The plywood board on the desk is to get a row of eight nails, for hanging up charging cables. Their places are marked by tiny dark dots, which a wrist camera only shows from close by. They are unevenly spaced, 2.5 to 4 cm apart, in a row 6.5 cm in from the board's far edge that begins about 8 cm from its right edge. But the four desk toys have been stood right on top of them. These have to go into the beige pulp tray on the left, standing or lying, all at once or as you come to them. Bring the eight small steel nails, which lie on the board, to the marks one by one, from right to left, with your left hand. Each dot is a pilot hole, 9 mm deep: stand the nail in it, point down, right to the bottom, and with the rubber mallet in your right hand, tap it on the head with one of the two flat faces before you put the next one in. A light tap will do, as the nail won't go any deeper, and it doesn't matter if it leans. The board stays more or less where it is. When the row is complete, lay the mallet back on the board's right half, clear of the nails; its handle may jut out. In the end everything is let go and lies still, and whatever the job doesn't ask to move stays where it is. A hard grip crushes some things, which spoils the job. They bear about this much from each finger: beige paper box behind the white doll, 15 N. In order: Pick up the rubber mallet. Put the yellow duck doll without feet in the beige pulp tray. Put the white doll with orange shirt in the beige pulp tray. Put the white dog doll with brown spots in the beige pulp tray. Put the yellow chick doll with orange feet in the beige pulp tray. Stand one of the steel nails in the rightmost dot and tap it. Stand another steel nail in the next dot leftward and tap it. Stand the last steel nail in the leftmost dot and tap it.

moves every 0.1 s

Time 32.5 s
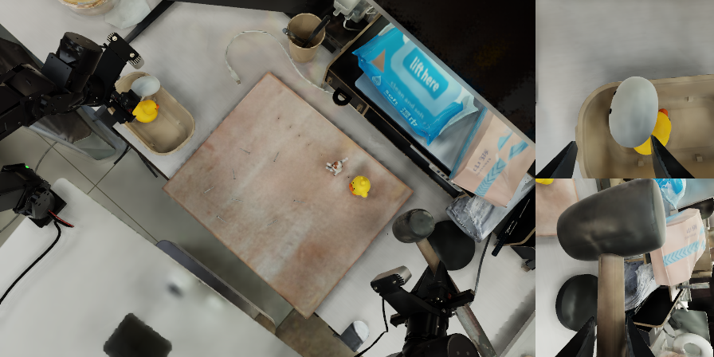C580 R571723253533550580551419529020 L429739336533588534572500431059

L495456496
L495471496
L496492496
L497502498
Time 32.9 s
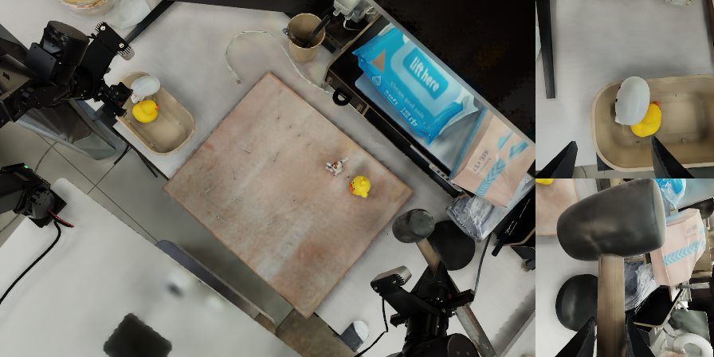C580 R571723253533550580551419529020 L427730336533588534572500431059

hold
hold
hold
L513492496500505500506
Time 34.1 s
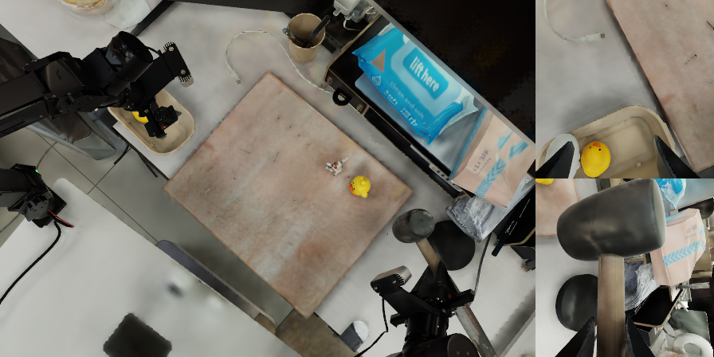C580 R571723253533550580551419529020 L454726326541589520544500410064

L537499489501514499500
L538499489501514499500
L538500488500514499500
L538500486500514498500
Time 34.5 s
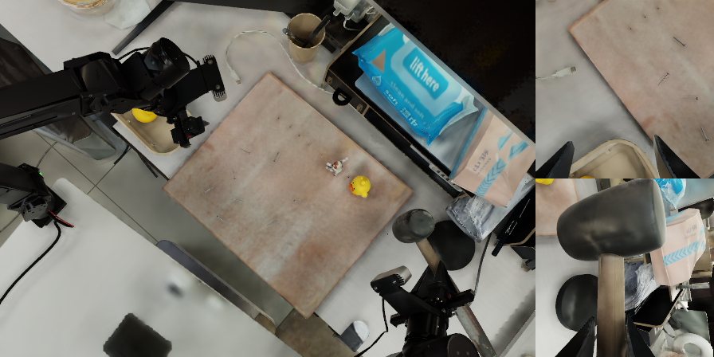C580 R571723253533550580551419529020 L468727322544589513527501404064

L538499486500514498500
L538499486500514498500
L538499486500515499500
L538500485500515499500
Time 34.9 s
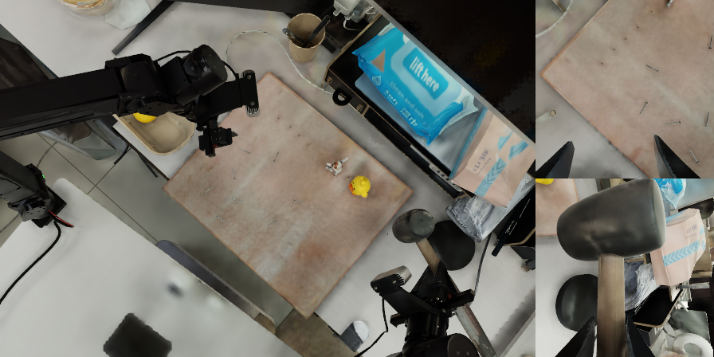C580 R571723253533550580551419529020 L483727318546589505510501400064

L536500485500515499500
L535500484500515499500
L535500484499515500500
L535500484499515500500
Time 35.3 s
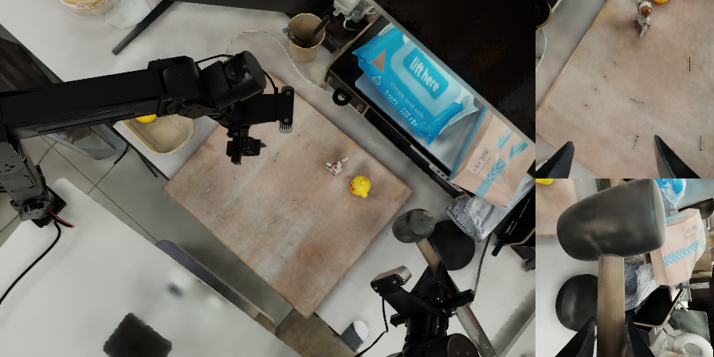C580 R571723253533550580551419529020 L496728314547588498494501400064

L535501484499515500500
L534501484499515500500
L534502483499515500500
L531503483499514500500
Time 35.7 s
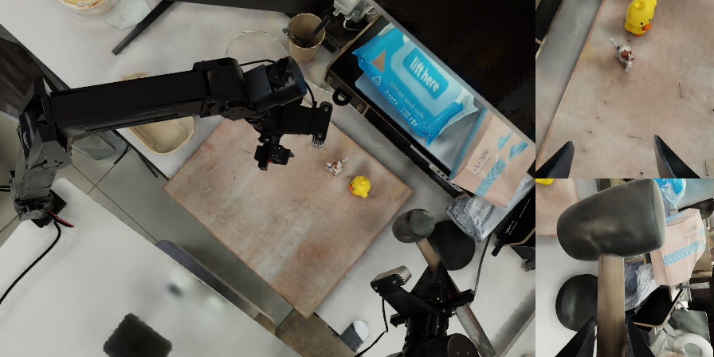C580 R571723253533550580551419529020 L510729310546588490476501403064

L527504484499513500500
L519502488499510500500
L514504490499508500500
L512505491499506500500
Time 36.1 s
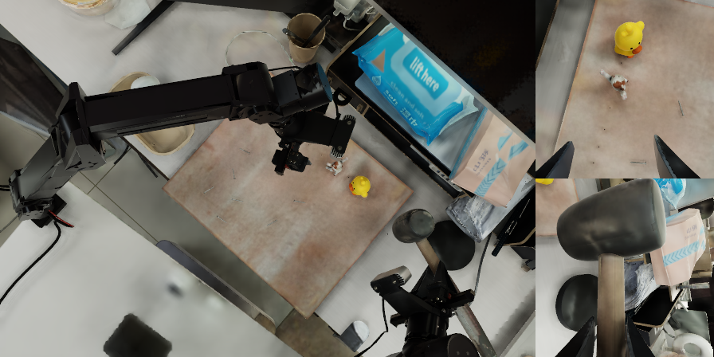C580 R571723253533550580551419529020 L520731306544589484463502407064

L511506491499505500500
L508504492499505500500
L507502493499504500500
L506502493498503500500
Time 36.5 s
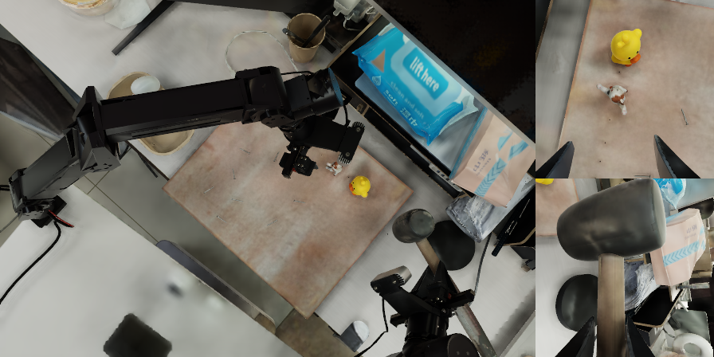C580 R571723253533550580551419529020 L523733305543589483459502409064

L506503493498503500500
L506503493498503500500
L505502494499503499500
L503500494499503499500
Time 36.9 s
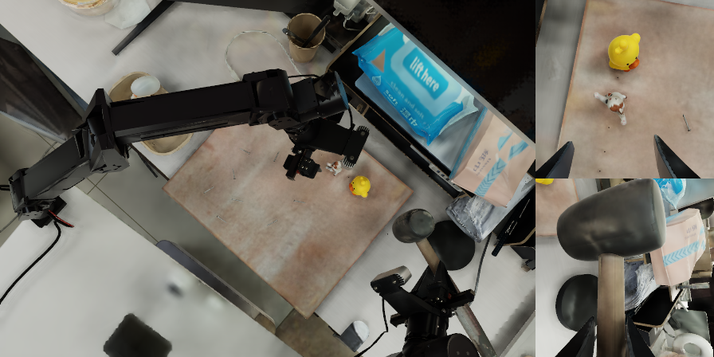C580 R571723253533550580551419529020 L525735304542589481457501410064

L502498495
L501498496
L501498496
L501498496
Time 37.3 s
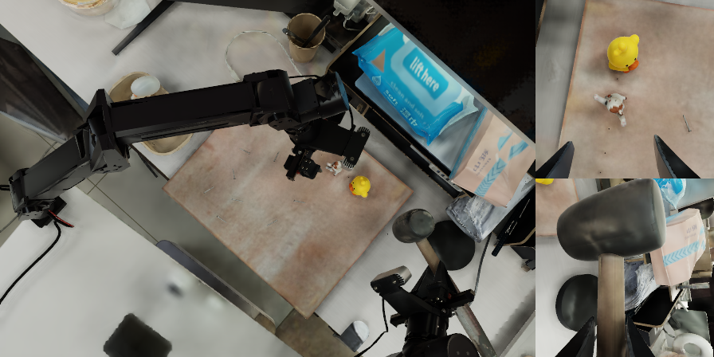C580 R571723253533550580551419529020 L525735303542589481456502410064

L501498496
L501499497
hold
hold
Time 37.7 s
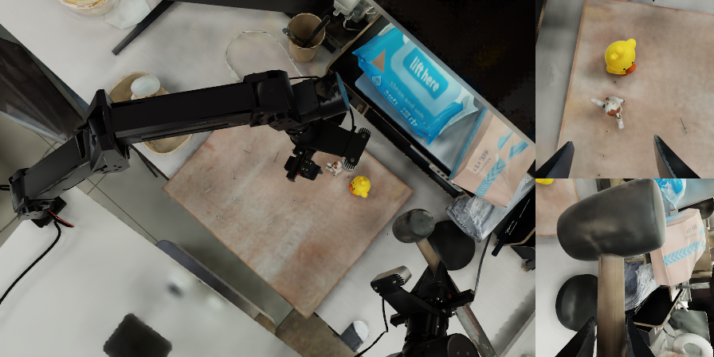C580 R571723253533550580551419529020 L525734303542588480456501410064

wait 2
L503507500499495500500
L506514499499490501500
L509518499500486500500
L510517501501485500500
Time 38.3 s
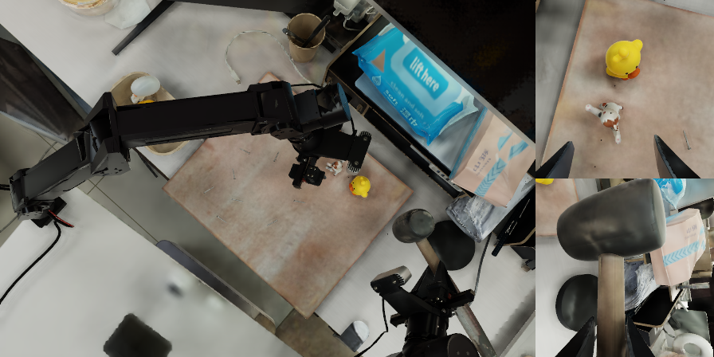C580 R571723253533550580551419529020 L527740301543589483465499406064

L513520501501489499500
L516522501501494499500
L512522501
L508516501
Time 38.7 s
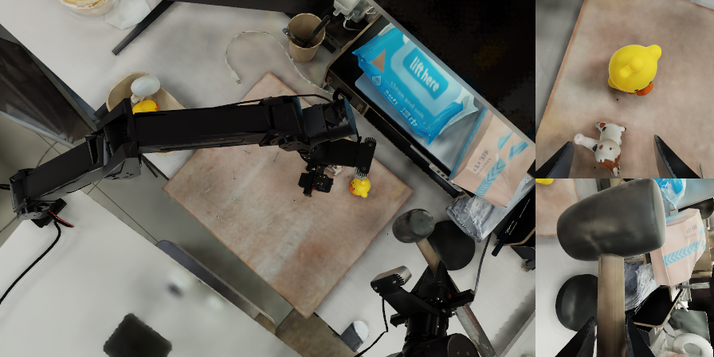C580 R571723253533550580551419529020 L531749300543589485471498404064

L506504503501498498460
L505499503501499498460
L502499503501499499460
L501499503501499500468
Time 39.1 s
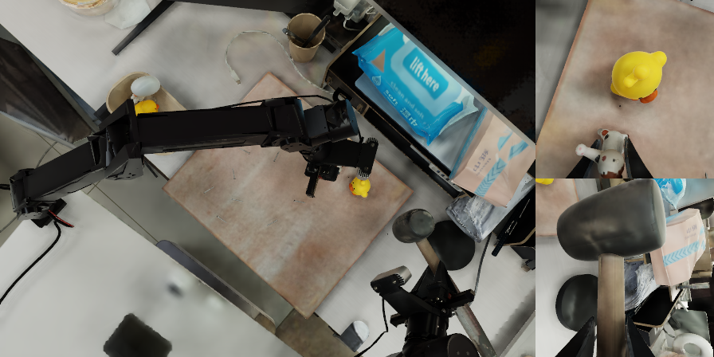C580 R571723253533550580551419529020 L532749300544588486471499404019

L501500502501499500481
L500500502501499500483
L500500502501499500484
L500500502501499500484
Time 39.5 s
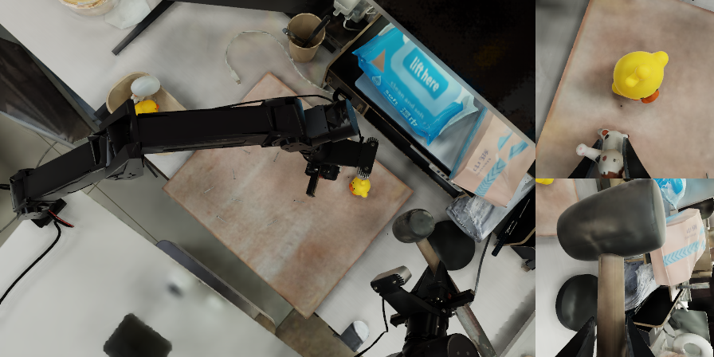C580 R571723253533550580551419529020 L532749301544589486471500404017

L500491502
L500483501
L499467500
L498456499
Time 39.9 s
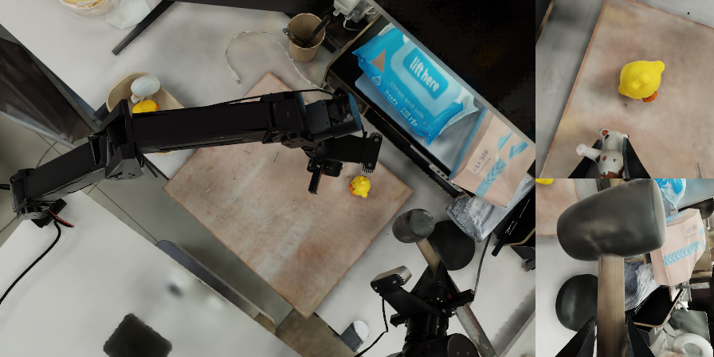C580 R571723253533550580551419529020 L533740301546588488472501404017

L497470498
L495492498
L495505498499500503490
L499502499
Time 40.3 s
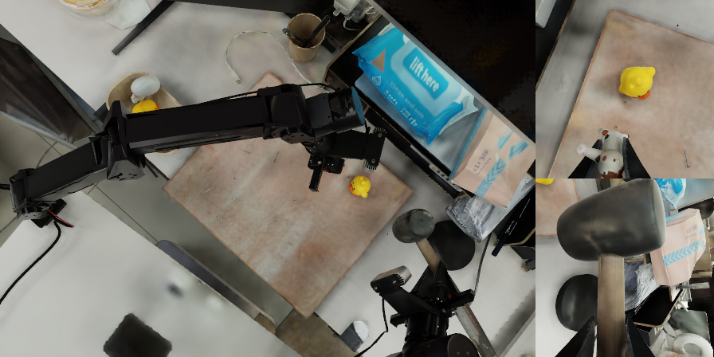C580 R571723253533550580551419529020 L532735301545588487472501404017

hold
hold
hold
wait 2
L485497503500499500490
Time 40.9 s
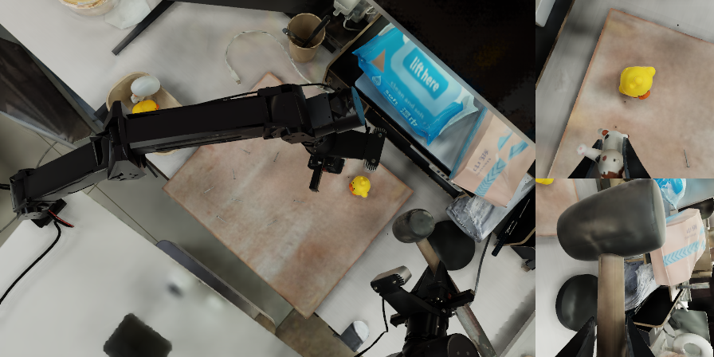C580 R571723253533550580551419529020 L531736301544589487472500404017

L471494507500497500490
L472487510500496498490
L474486511501495496490
L469495509500494497490
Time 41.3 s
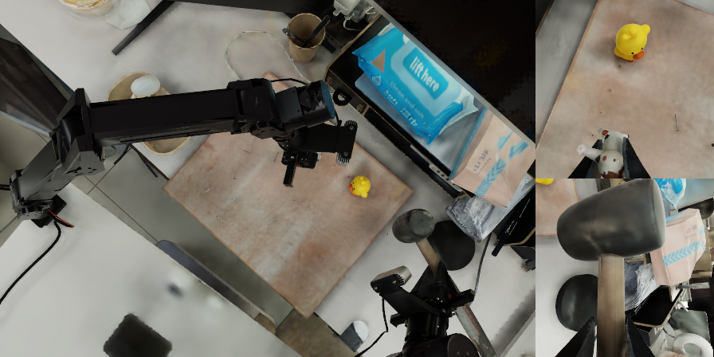C580 R571723253533550580551419529020 L518735303543589489477499403017

L468498508501494498490
L469496510501494497490
L468497510501493497490
L468498510501493498490
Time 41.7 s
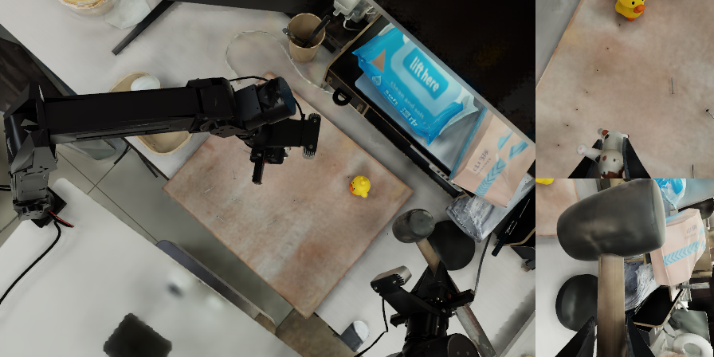C580 R571723253533550580551419529020 L506735305544589491484499401017

L468499509501494498490
L467499509501494498490
L467499509501494499490
L467499509501494499490
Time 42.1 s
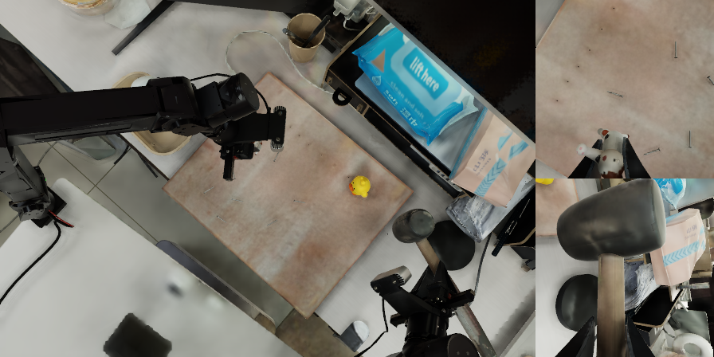C580 R571723253533550580551419529020 L490735308545589495492499400017

L465501509501494499490
L466501509501494499490
L467501509501494499490
L466501509501493499490
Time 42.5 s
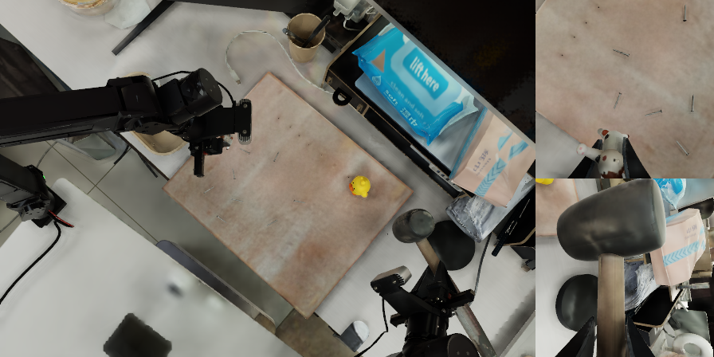C580 R571723253533550580551419529020 L478736310545589499499499400017

L466501509501494499490
L466502509501494499490
L465504508501494499490
L466505507501495499490
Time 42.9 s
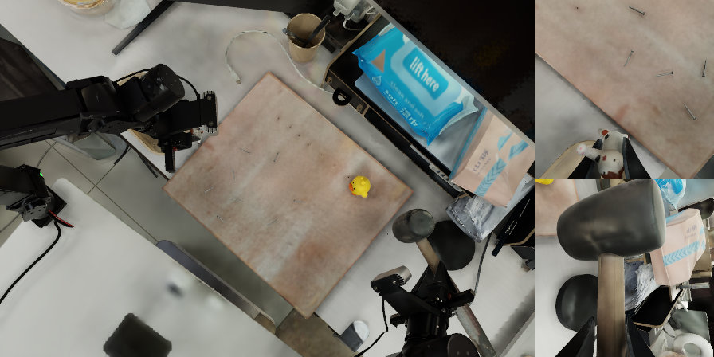C580 R571723253533550580551419529020 L462737313546589504509500400017

L469511506501495499490
L470517506500495499490
L476517505500496499490
L485520504501495499490
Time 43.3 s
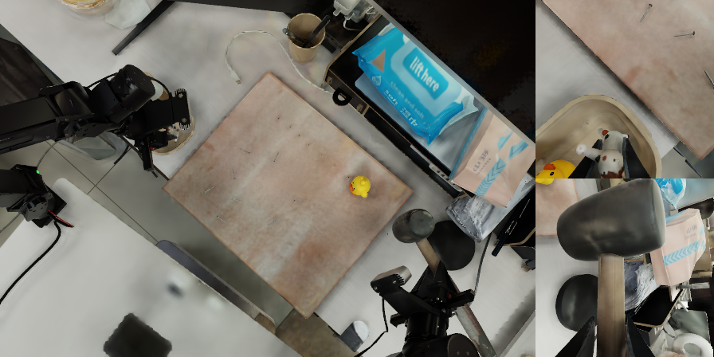C580 R571723253533550580551419529020 L451743315545589507516500401017

L491525503501494499490
L495524502501493499490
L499520503501494499490
L502510503501496499490
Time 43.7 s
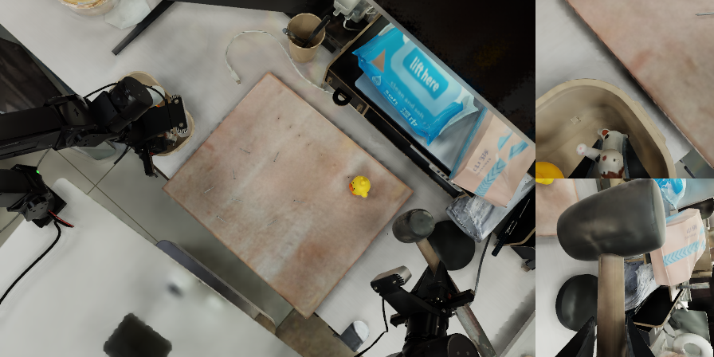C580 R571723253533550580551419529020 L449751315545589510523500403017

L502504502
L501501501501499499521
L499502501501500500521
L499502501500500500516
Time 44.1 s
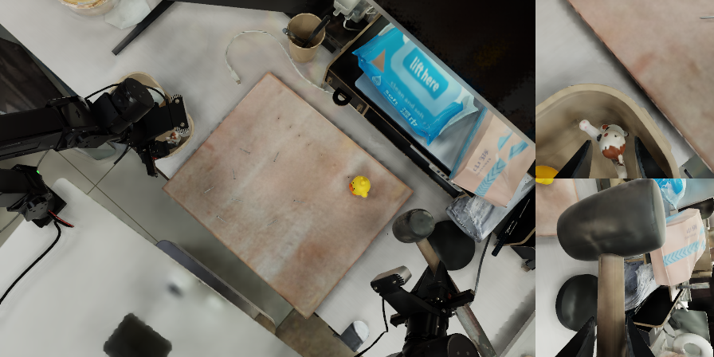C580 R571723253533550580551419529020 L449751315545588511524500403034

hold
L498493501
L496484500
L494467499
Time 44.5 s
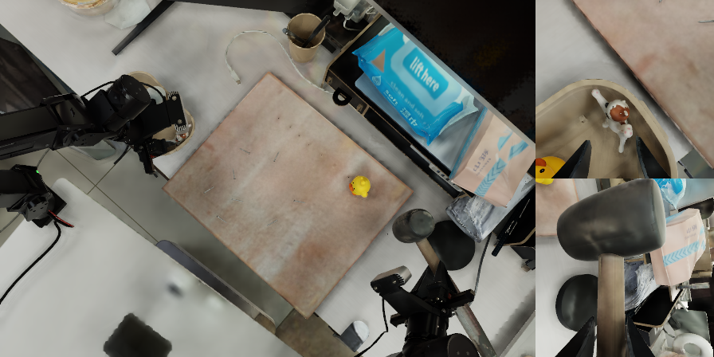C580 R571723253533550580551419529020 L448747316546588512525500403036

L493456497
L494471497
L495492496
L497502497
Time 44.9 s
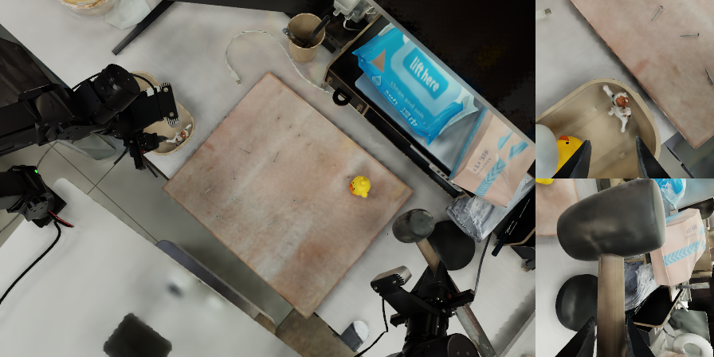C580 R571723253533550580551419529020 L447738315546588512525500403036

hold
hold
hold
hold
